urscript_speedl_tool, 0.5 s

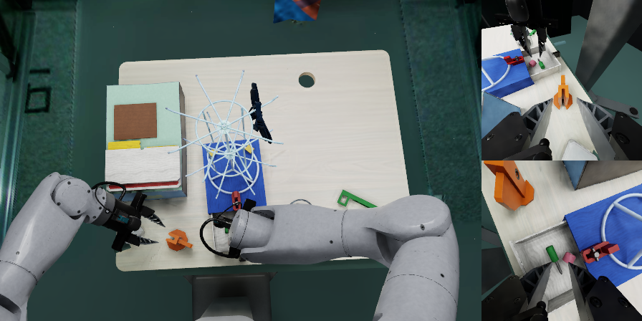R -9 1108 93, -15 98 16, 31 -11 94, 26. L -207 1070 73, 66 71 -26, -37 0 -93, 39. Camera 1163, 0 97 23, 100 0 0

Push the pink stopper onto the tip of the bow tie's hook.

speedl(in_tool([-0.006, 0.014, -0.005, 0.00, 0.00, 0.45]), a=5) # right
rq_move(170) # right
speedl(in_tool([0.000, 0.000, 0.000, 0.00, 0.00, 0.00]), a=5) # left
rq_move(126) # left
